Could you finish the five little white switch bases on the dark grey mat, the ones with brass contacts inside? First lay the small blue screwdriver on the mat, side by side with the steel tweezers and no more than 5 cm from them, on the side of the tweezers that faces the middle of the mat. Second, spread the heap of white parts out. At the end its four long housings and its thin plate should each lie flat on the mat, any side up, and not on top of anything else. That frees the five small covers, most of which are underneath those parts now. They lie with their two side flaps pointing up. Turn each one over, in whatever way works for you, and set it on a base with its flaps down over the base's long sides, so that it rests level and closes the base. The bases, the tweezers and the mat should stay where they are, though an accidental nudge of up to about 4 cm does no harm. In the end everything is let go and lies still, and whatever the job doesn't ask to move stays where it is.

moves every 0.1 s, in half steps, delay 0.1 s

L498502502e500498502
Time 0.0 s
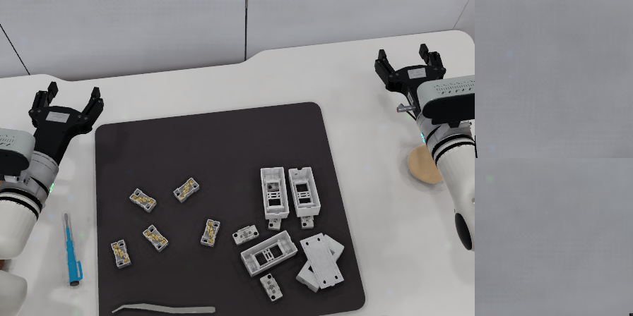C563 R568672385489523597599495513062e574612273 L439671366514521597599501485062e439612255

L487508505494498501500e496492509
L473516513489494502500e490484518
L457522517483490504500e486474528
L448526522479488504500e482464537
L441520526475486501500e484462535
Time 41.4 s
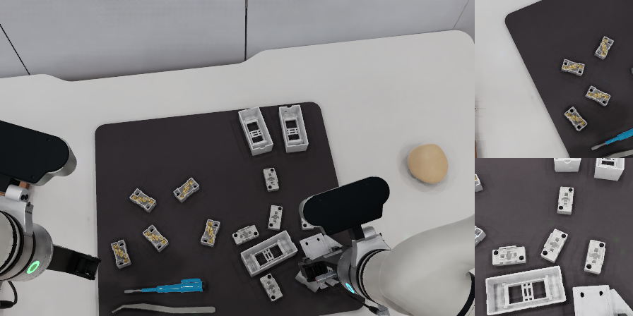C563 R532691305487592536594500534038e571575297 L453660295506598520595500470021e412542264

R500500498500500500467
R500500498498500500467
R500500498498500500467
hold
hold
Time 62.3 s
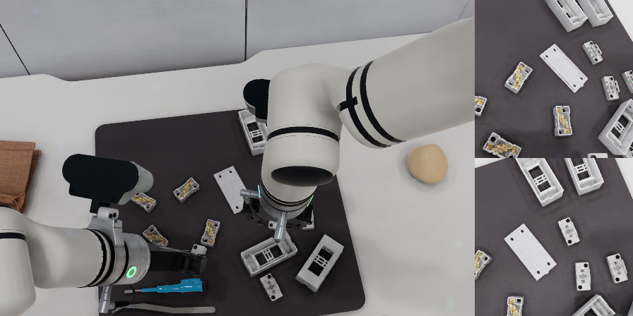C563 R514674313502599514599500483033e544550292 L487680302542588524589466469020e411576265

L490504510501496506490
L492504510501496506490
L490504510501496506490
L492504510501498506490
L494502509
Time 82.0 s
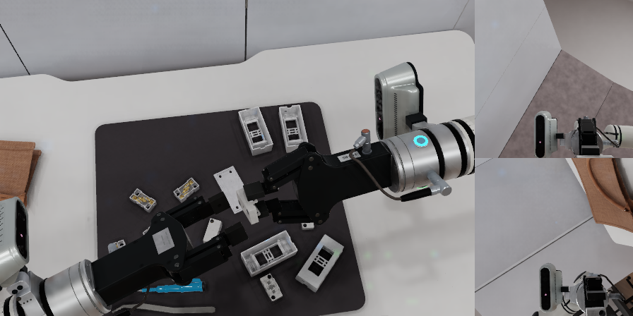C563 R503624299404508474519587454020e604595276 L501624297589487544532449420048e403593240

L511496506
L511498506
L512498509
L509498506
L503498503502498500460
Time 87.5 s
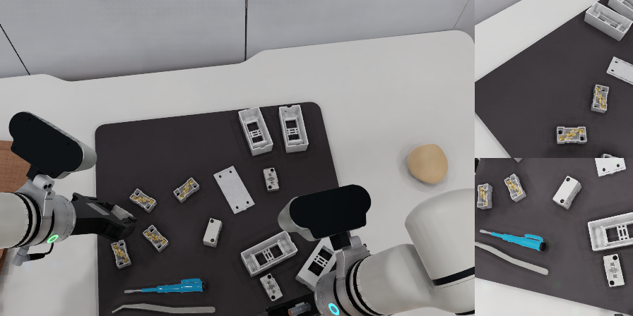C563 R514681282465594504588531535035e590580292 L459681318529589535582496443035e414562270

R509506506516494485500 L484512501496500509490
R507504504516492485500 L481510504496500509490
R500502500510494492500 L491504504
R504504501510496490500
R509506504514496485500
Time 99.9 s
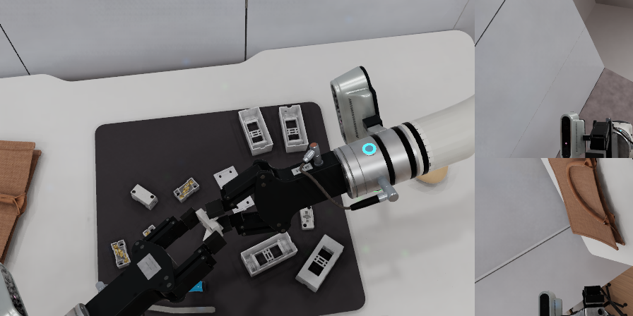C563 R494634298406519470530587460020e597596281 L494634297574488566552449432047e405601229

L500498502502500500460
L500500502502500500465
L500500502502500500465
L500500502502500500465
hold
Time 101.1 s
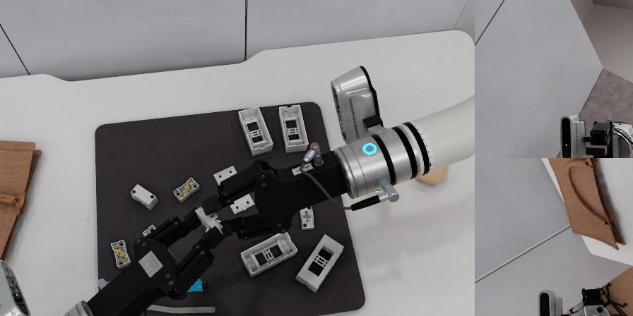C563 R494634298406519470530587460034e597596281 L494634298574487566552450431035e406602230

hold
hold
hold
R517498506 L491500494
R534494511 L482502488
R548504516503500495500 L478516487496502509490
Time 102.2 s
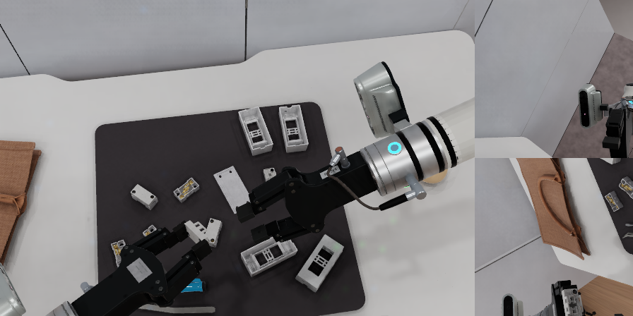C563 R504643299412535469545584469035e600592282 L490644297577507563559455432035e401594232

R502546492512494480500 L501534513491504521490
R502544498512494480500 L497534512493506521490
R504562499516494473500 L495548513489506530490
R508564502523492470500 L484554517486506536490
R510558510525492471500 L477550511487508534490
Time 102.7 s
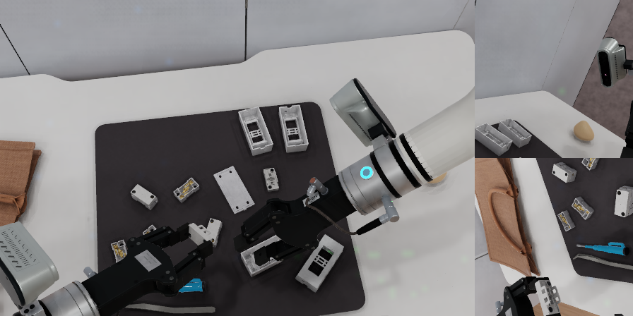C563 R504659296424558470564574482035e599588284 L490656301575532557566464433035e399588237

R513556515525494471500 L471550512489508534490
R513554515525492471500 L469548512489508534490
R512546521526492473500 L467548509486506536490
R510540529528494473500 L465546509486506536490
R511532535530494474500 L460538506487506534490
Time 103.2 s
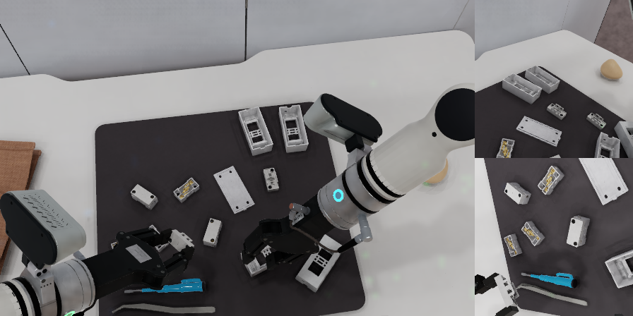C563 R508674299445581481583556499035e594580290 L482670304564561547571478433035e398581243

R507522542532492476500 L452534506489508534490
R506516548531494478500 L446530505489508534490
R508516549531494478500 L441526506486508536490
R504510546532494476500e403432522 L440524503486508536490
R500504547532492476500e393438514 L441522508490508535490
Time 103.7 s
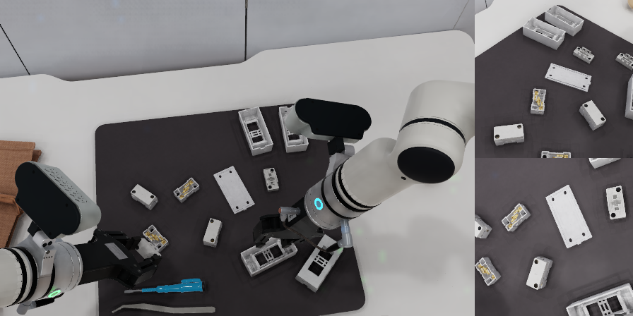C563 R514682309467594502594533510035e580568297 L469679304544583535571491430035e400574252

R491492551533490480500 L454518506492506527490
R494492546529494482500 L468514505494504519490
R502498527517494485500 L483508504496502511490
R503500523515498487500 L492502500
R509500526515502487500 L498500500
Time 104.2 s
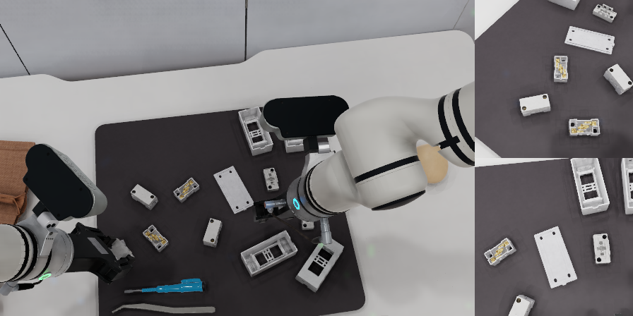C563 R515682319482596523597514517035e563561298 L460682305530591528569500428035e404569259

R503498523515498489500
R502498519512500492500
R502500517510500494500
R503500515508500493500
R504498517508500493500
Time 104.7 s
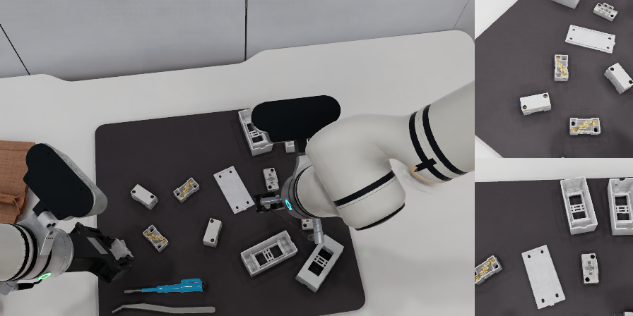C563 R516682323490594532598505518035e558562297 L460682305529592528569500428035e404569259

R504498517510500494500
R505498515510500494500
R500500508
R499500506
R501498504
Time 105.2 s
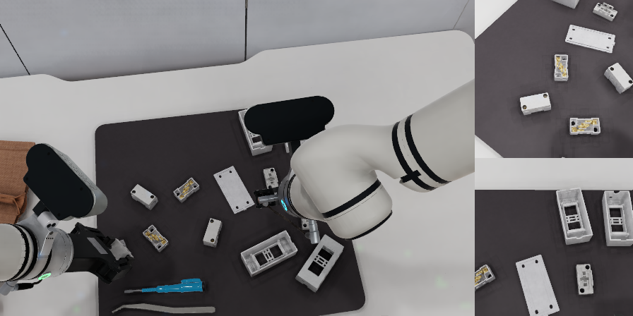C563 R517682326493593537598500518035e556563297 L460682305529592528569500428035e404569259

R502498502
R501498504
R501498504
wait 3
L508506510
L519512518
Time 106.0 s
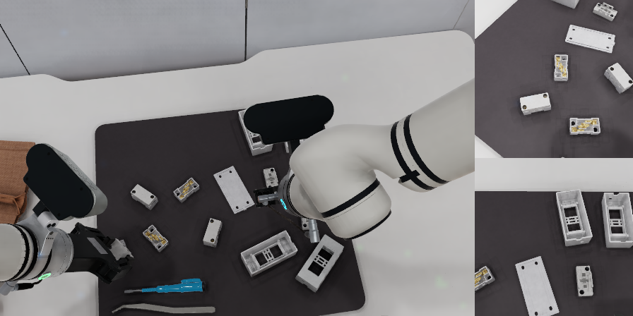C563 R517682326494593537598500518035e555563297 L460683305529592528569500428035e405570260

L533520528
L538526533
L536526530500502498490
L528526522
L515520514
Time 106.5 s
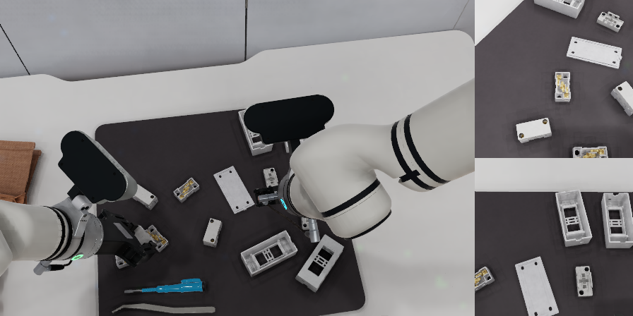C563 R517682326494593537598499518035e555563297 L467688312530591528569500427035e411575265

L509514506
L504512501
L502512500
L500512500
L498512500
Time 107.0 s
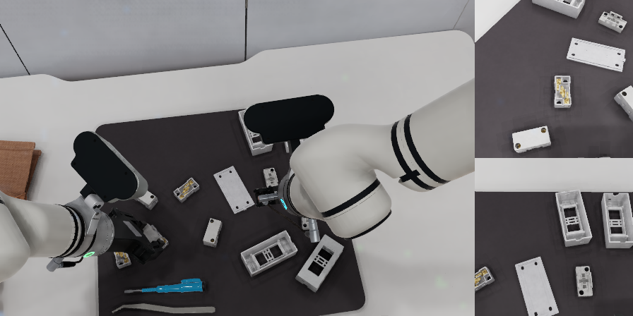C563 R517682326494593537598499518035e555563297 L469691313530591528568500427035e414578267

L500510498
L500508498
R497512516 L502506500
R495522534 L501504504
R493534541 L503502505
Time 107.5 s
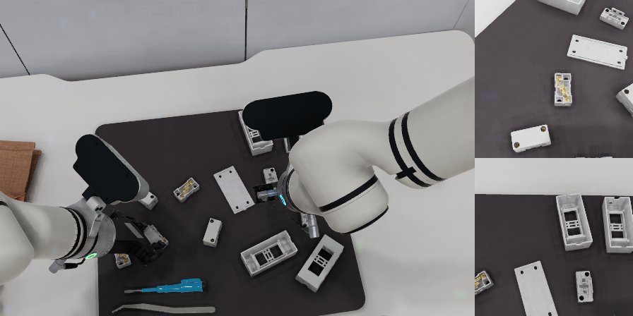C563 R517683329494592538598499519035e555564297 L469693313530591528569500427035e414579267

R492538537 L503500505
R492536529
R493526513
R497524505
R497526505 L500500502
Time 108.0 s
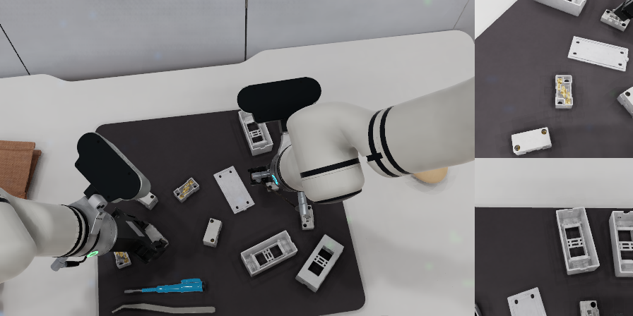C563 R515689338494592538598499518035e553571295 L470693314530591528569500427035e415579267

R497526505 L499500504
R498524502
R498518500
R497516495
R497518495 L502502502
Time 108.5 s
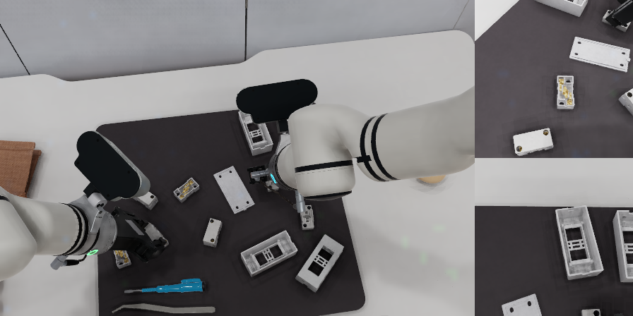C563 R515694340494592538598499518035e552576294 L469693315530591528569500427035e415579267

R497516495
R499510494
R497504493 L502502500
R497504495 L504504501
R498504498 L504504501
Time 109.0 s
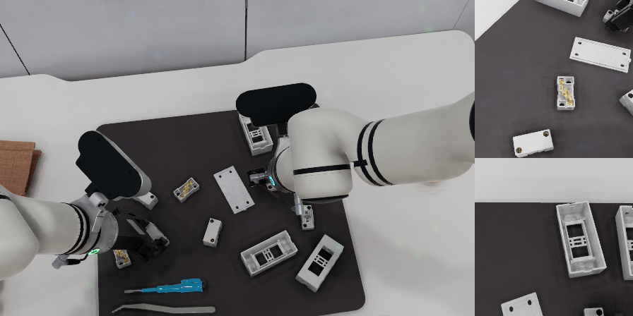C563 R515695340494592538598499518035e552578293 L470693315530591528569500427035e416579268

R499504496 L502502502
R499502496 L502502502
R498502498498500500465
R500500500498500500465
R502500500500502500478
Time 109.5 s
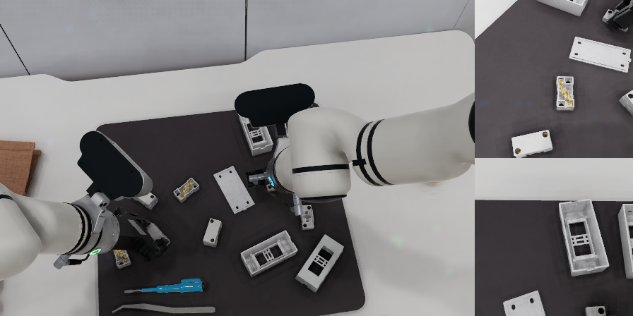C563 R515696340494593537598499518021e552578293 L470693315530591528569499427035e416580268

R502500500500500500481
R500500500500498500481
R500500502500500500481
hold
hold
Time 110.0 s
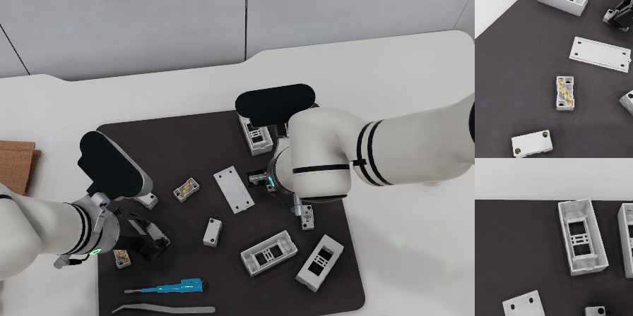C563 R515696340494593537598499518020e552578293 L470693315530591528569499427035e416580268

hold
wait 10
L502502502502500500514
L502502502502500500514
L502502502500502500512
L500500500
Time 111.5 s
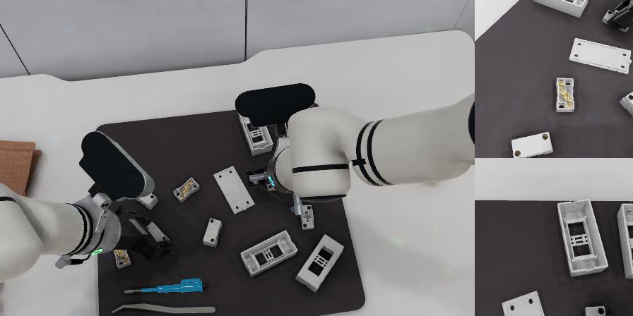C563 R515696340494593537598499518020e552578293 L470694315530591528568500427046e416580268

hold
hold
hold
R498484498500500502490 L500494498
R497468495 L500488498
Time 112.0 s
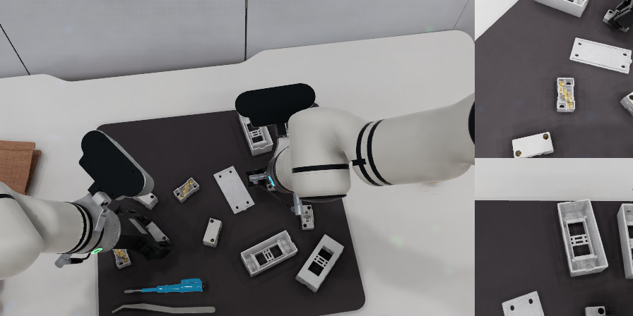C563 R515696339494593537598500518020e553578294 L470693315530591528569500427047e416579268

R490456492497498512490 L500484502
R481456484496498520490 L499484504
R476472470492496527490 L496474499502500498500
R468486460491494533490 L491464496503502495500
R471498453489496534490 L478454489507508487500
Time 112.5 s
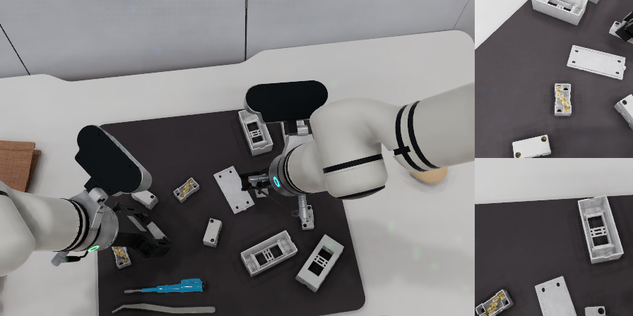C563 R509688333478592532597517520020e560571297 L471689315531591528568499427047e414577266

R474500451489496534490 L468450485509510479500
R478496450489498534490 L455454480509506477500
R496500471492500519490 L467472483504500482500
R498498471491500521490 L463478474502500480500
R483480466491500531490 L473464476510512473500
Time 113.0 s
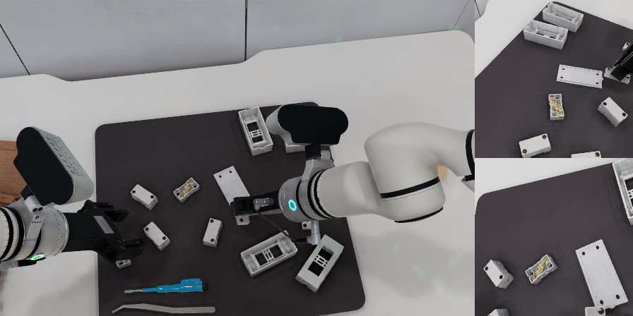C563 R502687322453585523588543520020e578578295 L465677312548582531559497419047e401577251

R489476455487502534490 L463462472507506469500
R493474458487502534490 L498464471507508469500
R488470461488502536490 L529460482509512469500
R494470462489502534490 L556460487509514469500
R499470467489504530490 L562464495508512471500
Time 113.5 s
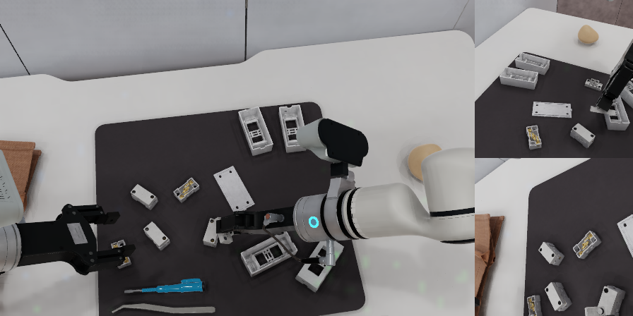C563 R496679311428568515570570515020e592586289 L465667307570564531546493412047e399589235

R500476482493504521490 L552474495507508479500
R503472484495504523490 L550472496508508481500
R505460485494504529490 L558466496511512478500
R511470488495504522490 L550472496506510481500
R513464488495504523490 L548466494507510477500
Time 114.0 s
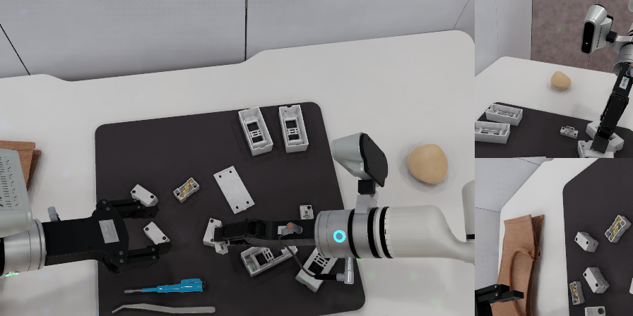C563 R496671306415550514552585508020e601591281 L479659305584547528536492407047e404597235

R512448484493506531490 L555454489512514472500
R518444483492508535490 L561448482513516470500
R520444484494508538490 L557446482513516470500
R527442487494508538490 L553446481513516470500
R533438489494506536490 L551448480513516470500
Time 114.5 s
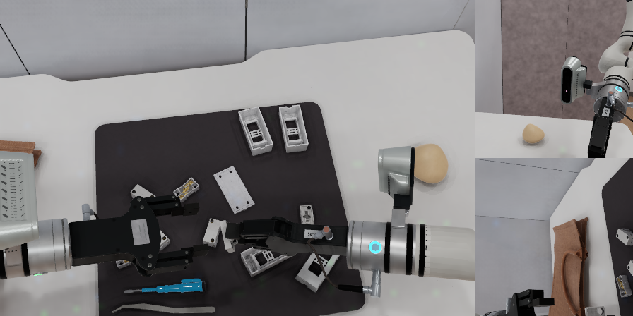C563 R499657303404524517525597501020e606595274 L492648301595524520521496402047e411604239

R541438490497506534490 L542458485509512475500
R541444492499508533490 L531468490506508483500
R528464494497506522490 L517480496504504491500
R522468494498504520490 L508490500
R521466496498504520490 L502496502
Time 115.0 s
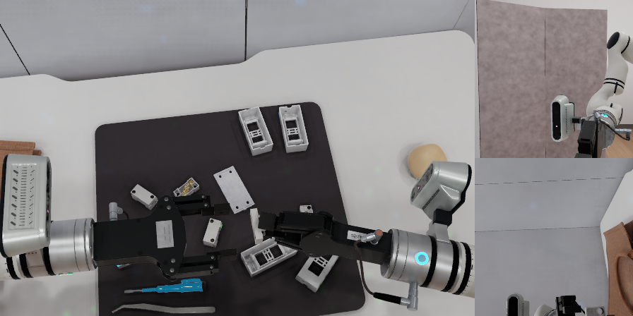C563 R508644301402499522499600499020e609600267 L500640298599508513513499401047e417608243

R521470496499504516490 L500496502
R517474496499502514490 L500496502
R513482499500502510490 L500496502
R509486498500502508490
R509486498498502508490
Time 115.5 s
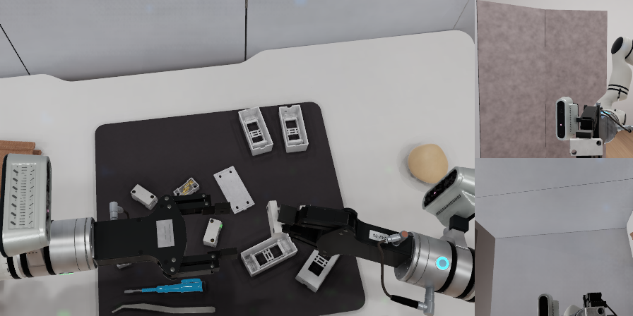C563 R512638301404487525487599498020e609602264 L500640298599507513513499401047e417608243

R509486498498500508490
R509486498500500508490
R509486498501502506490
R505490497499502506490
R502494498
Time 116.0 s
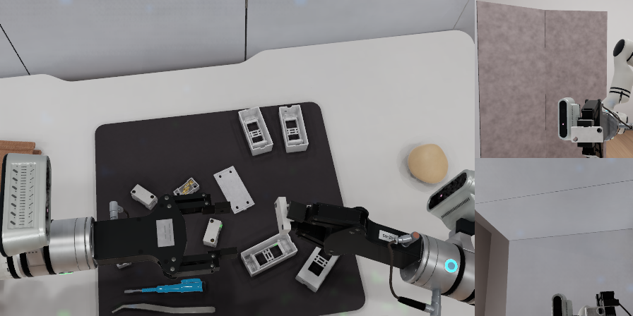C563 R514635300405482526481598498020e608603263 L500640298599507513513500401047e417608243

hold
hold
hold
L514492503
L527482506
L536478504502502498500
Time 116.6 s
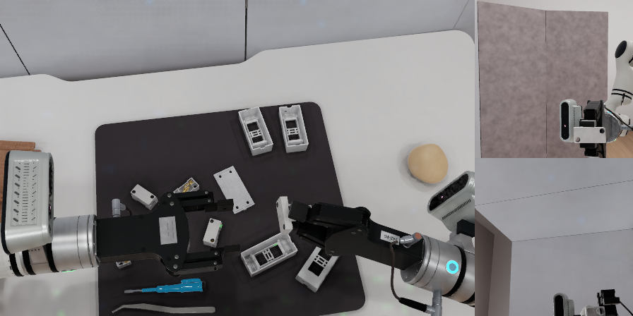C563 R514634300405481526480598498020e608603262 L501638299599507513513499401047e417608243

L534484503
L532486503
L522490501
L520496500
L520500500
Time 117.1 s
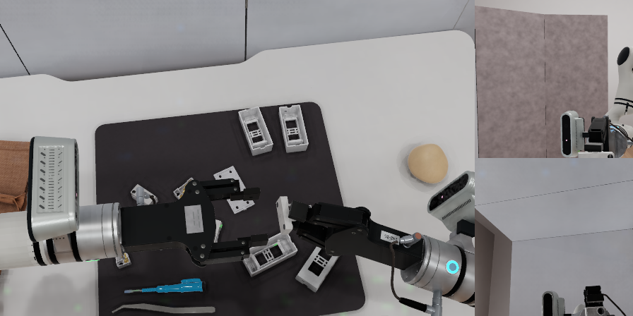C563 R514634300405481526479598498020e608603262 L508634300599506513513500401047e417608243

L520498500
L516498499
L513498499
L515502499
L516502499
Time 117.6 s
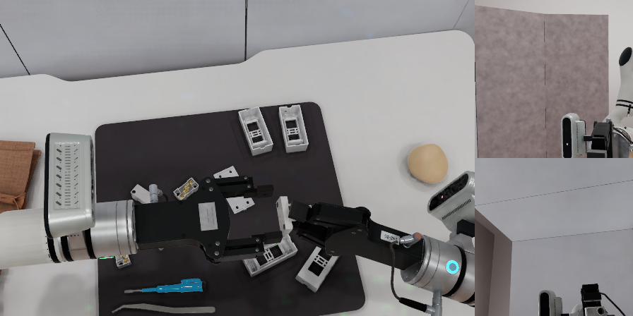C563 R514634300405481526479598498020e608603262 L512634301599506513513500401047e418608243

L513502499
L506502499500500500460
L502502498500500500460
L502502500500500500464
L500502502500500502466
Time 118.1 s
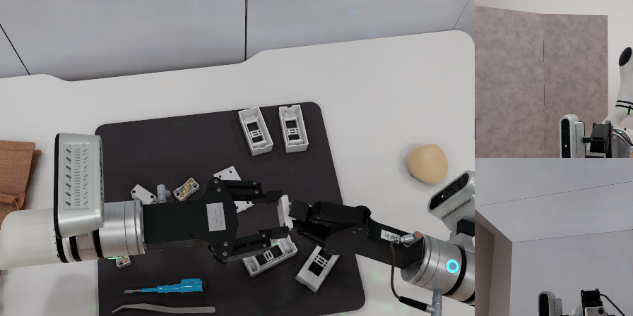C563 R514634301406481527479598498020e608603262 L514634300599506512512500401035e419609244

L500502502500500502466
L500502500500500500466
hold
hold
hold
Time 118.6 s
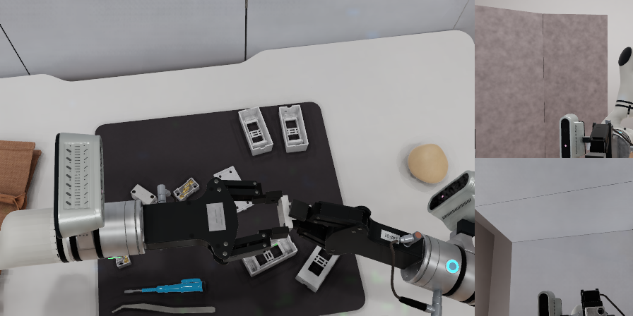C563 R514634301406481527479598498020e608603262 L514634300599506512512500401035e419609244

hold
R500500498500498500517
R500500498500498500517
R500498500500500500514
R501500506
R503502507
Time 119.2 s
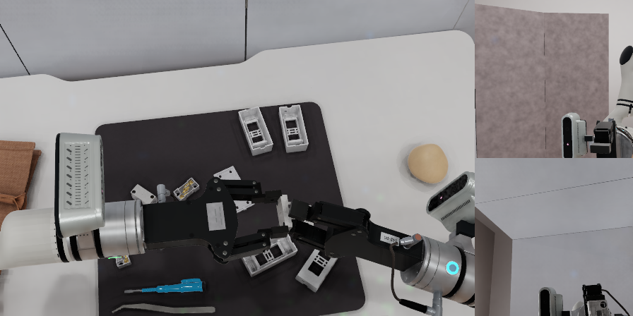C563 R514634300405480525479598497035e608603262 L513634301599507513513500401035e419609244

R503502505
hold
R515504497502500498500 L492502500500500502490
R530508494 L484504501499500504490
R528518492508500491511 L476520505497498514490
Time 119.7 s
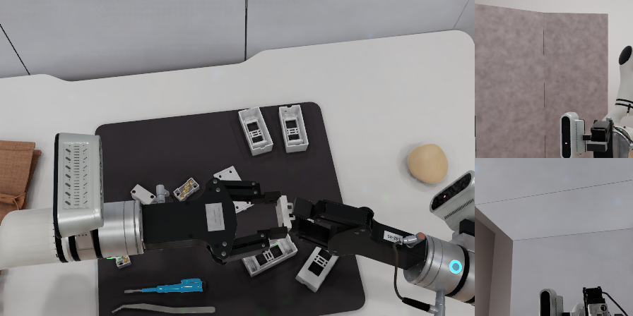C563 R516634300405481526479598498035e609603262 L513634300599507512512500401035e418608244

R518524494514498485511 L476536507495498522490
R498528500519496479507 L481556514494496529490
R480530506524496474500 L486568517492496535490
R470526508526496475500 L488568518494498538490
R470524508526496473500 L486566517494498538490
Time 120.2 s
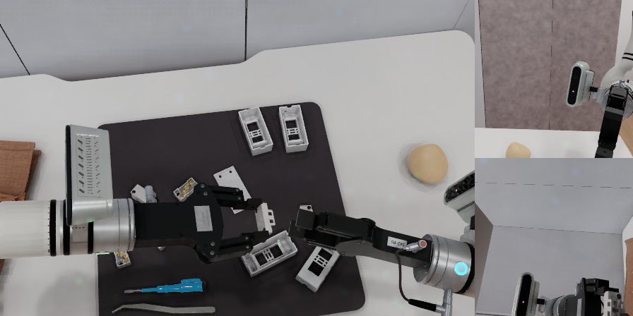C563 R516641300403492522496599514045e610600264 L508647303594530514516496401035e414603246

R471528510526496473500 L478564516494496538490
R475530513524494473500 L472560514494498538490
R480538516523494470500 L465556513494498538490
R484538519521494470500 L460552514496498536490
R485540521521496470500 L457550511496498536490
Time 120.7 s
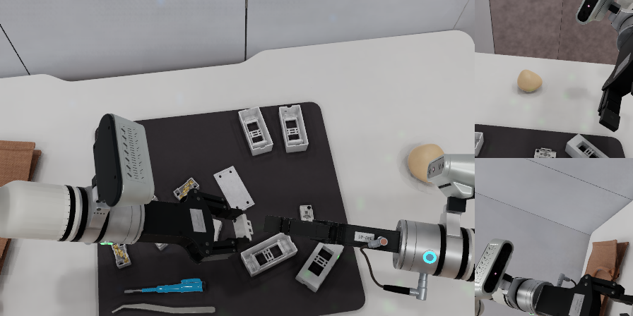C563 R510649303403513519519591536045e611595269 L502663306579560513521493402035e411594254

R485540521521496468500 L457548511494498538490
R488542518519494467500 L453540510494500538490
R491540521519492467500 L449532509496500538490
R498540520517490467500 L443524508496498538490
R502540519515490466500 L440516505494500536490
